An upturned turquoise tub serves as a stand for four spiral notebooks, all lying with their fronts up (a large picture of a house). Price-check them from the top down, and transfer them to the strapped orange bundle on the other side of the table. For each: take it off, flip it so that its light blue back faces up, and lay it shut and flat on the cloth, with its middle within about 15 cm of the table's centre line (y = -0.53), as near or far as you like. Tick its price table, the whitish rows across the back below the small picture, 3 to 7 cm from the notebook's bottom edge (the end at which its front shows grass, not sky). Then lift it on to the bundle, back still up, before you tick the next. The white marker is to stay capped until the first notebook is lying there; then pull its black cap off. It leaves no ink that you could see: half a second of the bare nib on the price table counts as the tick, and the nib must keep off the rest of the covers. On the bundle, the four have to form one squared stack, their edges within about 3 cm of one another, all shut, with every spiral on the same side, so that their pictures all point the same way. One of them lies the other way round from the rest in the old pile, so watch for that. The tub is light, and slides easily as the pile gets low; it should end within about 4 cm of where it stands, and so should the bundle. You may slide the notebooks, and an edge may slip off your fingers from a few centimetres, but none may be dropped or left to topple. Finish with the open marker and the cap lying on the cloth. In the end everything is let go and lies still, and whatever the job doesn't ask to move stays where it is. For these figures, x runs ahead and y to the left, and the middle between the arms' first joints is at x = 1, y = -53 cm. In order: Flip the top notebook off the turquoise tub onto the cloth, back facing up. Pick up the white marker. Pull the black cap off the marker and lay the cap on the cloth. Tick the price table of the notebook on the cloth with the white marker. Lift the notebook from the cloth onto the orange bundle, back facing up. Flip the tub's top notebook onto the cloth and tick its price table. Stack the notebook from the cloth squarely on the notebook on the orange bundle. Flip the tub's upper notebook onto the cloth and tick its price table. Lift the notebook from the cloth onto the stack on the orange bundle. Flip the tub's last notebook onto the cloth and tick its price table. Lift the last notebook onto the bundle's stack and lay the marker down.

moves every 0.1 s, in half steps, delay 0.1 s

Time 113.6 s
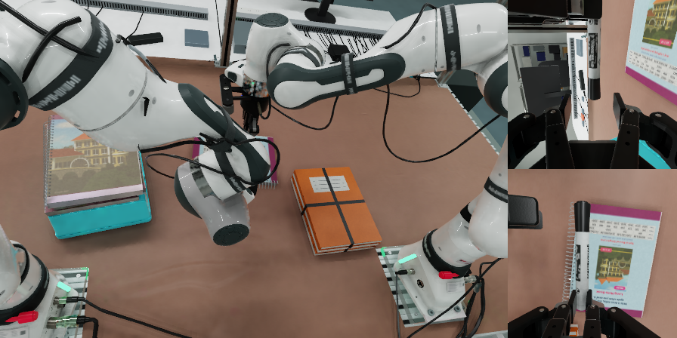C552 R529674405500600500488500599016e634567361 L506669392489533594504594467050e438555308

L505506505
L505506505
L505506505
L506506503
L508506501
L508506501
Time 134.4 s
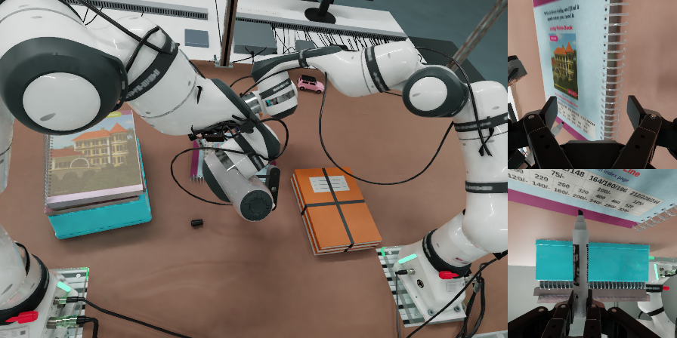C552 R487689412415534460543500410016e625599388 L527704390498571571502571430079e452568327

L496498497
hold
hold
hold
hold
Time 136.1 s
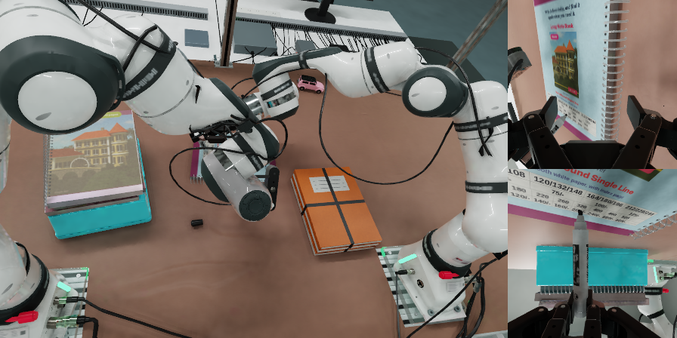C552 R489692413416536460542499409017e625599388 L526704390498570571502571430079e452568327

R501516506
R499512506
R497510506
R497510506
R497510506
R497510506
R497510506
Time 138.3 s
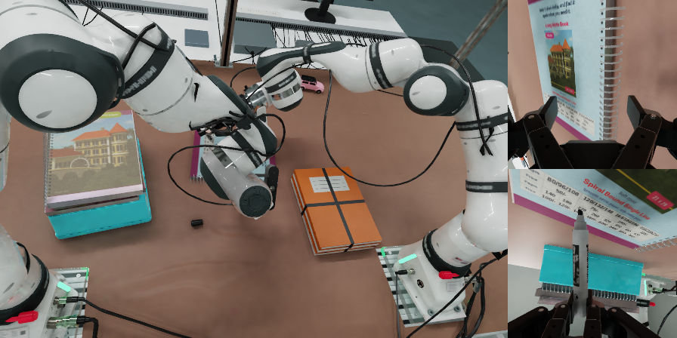C552 R495691421422545457554515417017e627599389 L526705390498574567500567425079e451568328

R590520598588440463490 L505526537438498495500
R585524598592438463490 L507530535442498493500
R585524598596436464490 L514536530450500495500
R585522598594436465490 L520544517466500495500
R586518604592438467490 L526548504479500495500
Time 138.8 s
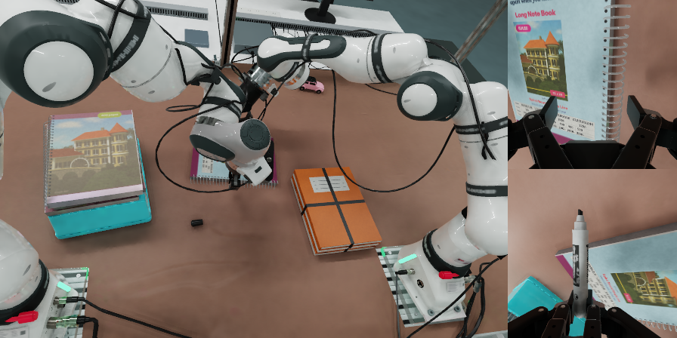C552 R515701443454583470587537467017e624598386 L523708397498593536501536407079e444569337

R572516586575452475490 L527546496488500496500
R559518563558464478490 L525542496492500497500
R544522531537480485490 L522534499494500497500
R531524509522490489490 L520528503
R520520499513496492490 L519522505
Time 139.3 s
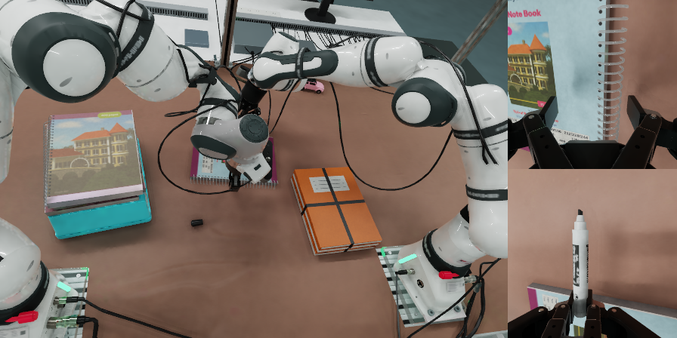C552 R524710453467594490594533499017e621598383 L524714397498595531501531405079e445573342

R514516498511498494490 L517520507
R508508499511498494490 L515516506
R506502501511498496490 L513516506
R504496501509500495490 L513514506
R504492501509500495490 L513514506
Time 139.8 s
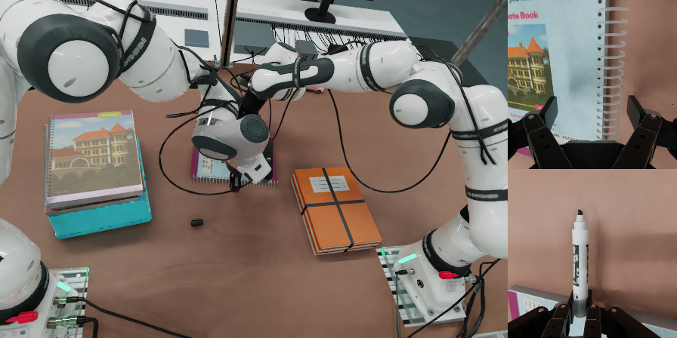C552 R525716451468594490595532501016e620599383 L525715397498595531502531405079e445574343

R502490500509500497490 L513514506
R502490502509500497490 L514514504
R502486502509500497490 L512512504
R500484502509500497490 L508510501
R499482504509500497490 L506504501
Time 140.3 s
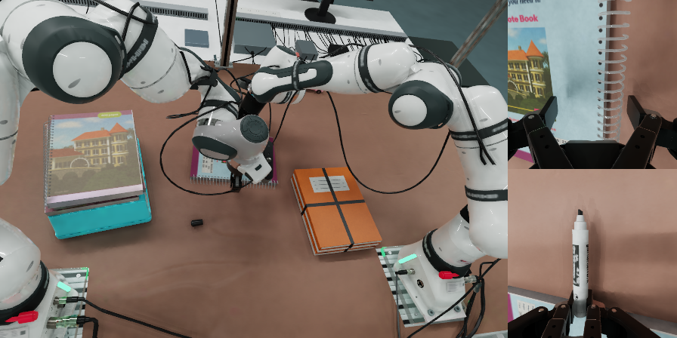C552 R525718451468594490595532501016e620599383 L526716398499595530502530405079e446575343

R500482502509500497490
R500482502509500497490
R502482502509500497490 L498496500
R502482502509500497490 L496496499
R504482503507500497490 L496498499
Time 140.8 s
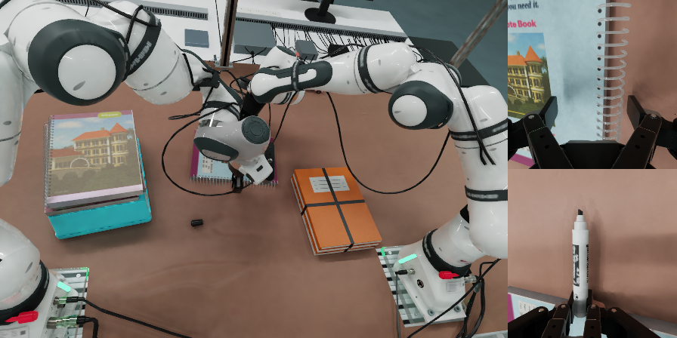C552 R525718451468594492595532501016e620599382 L527717398500595531501531405079e447576344

R506482501 L496496499
R510482501 L496496499
R510486501 L496496499
R508490499 L496496499
R505496497 L496496499
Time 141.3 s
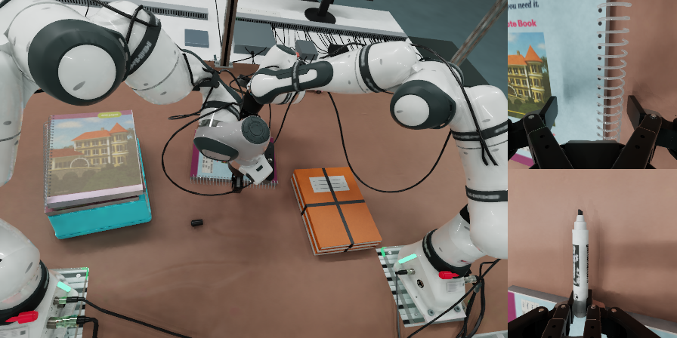C552 R525716452469595494595531503016e620598381 L527717398500595531502531405079e447576344

L496496499
R500504498 L496496499
R498504500 L496496499
L496496499
R497502504 L496496499
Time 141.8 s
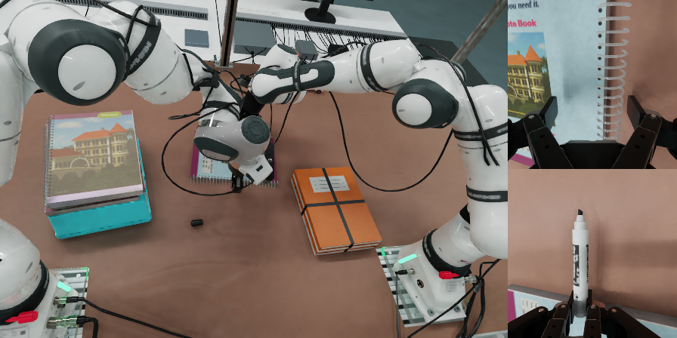C552 R526716451469595494595531502016e620597381 L527716398500595531502531405079e447576344

R497502504 L496496499
R497502504 L496498499
R496502501 L496498497
R496502501 L496500497
R496502501 L496500497
R496502501 L496500497
R496502501 L496500497
R498502502 L496500497
R498502502
R497502504
R497502504
R497502504
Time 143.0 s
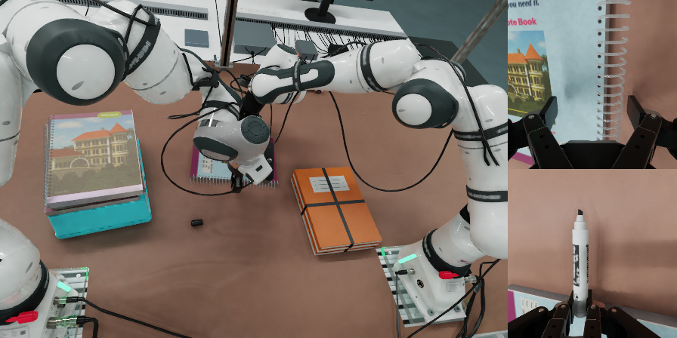C552 R526716451469595494595531502016e620597381 L526716398499595531501531405079e447575343

R497502504
R498502502 L500502500
L500504500
L500506500
L502508500
L502510500
L504512501
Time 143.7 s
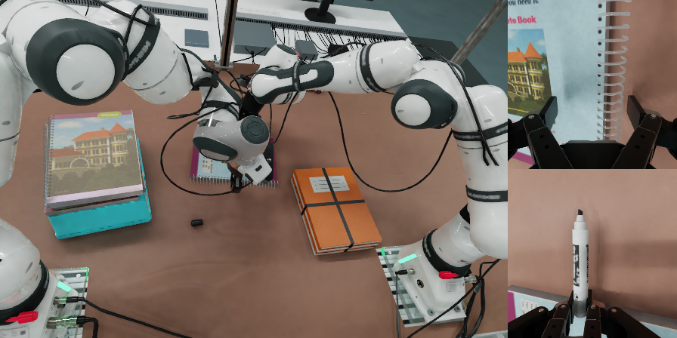C552 R525716451469595494595531502016e620597381 L526717398499595531501531405079e447575343

L504514501
L506514499
L508516499
L510518499
L510518499
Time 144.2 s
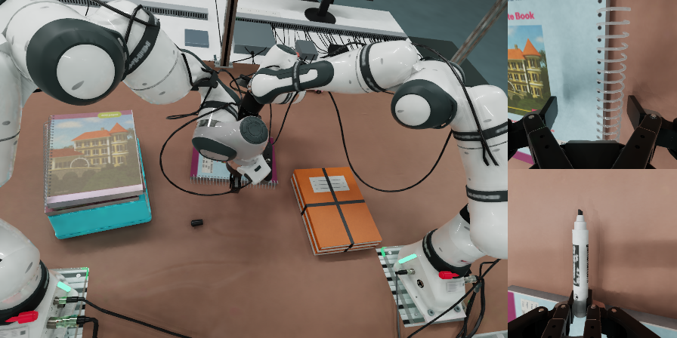C552 R525716451469595494595531502016e620597381 L525717398499595531502531405079e447575343

L510520499
L512522500
L512524500
L514524500
L516526500
L516528500
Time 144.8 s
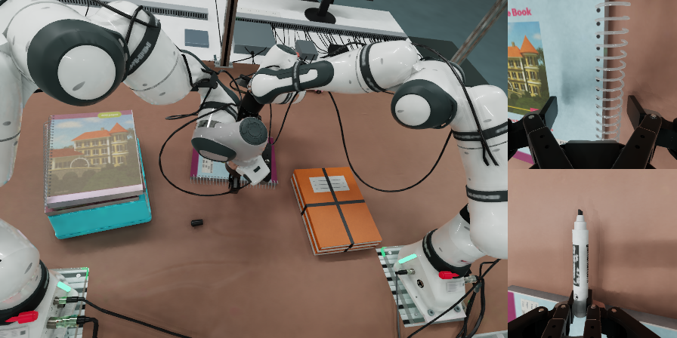C552 R525716451469595494595531502016e620597381 L524718398498595531501531405079e447575343

L516528500
L518530501
L518530501
L520530501
L500500500500500500500
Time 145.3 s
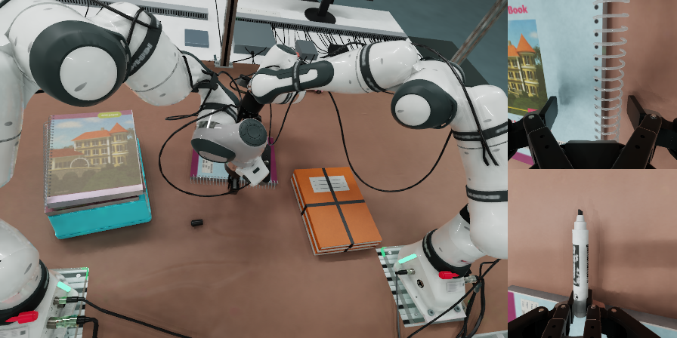C552 R525716451469595494595531502016e620597381 L524718397498595531501531405079e447576343

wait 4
R500500498
R501500492 L500502500
R500502486
R501502480 L502504502
R500502472 L503504505
R501502466 L504504511
R501500464 L508504515
R504498460 L509504520500500498500
R503496450 L513504524
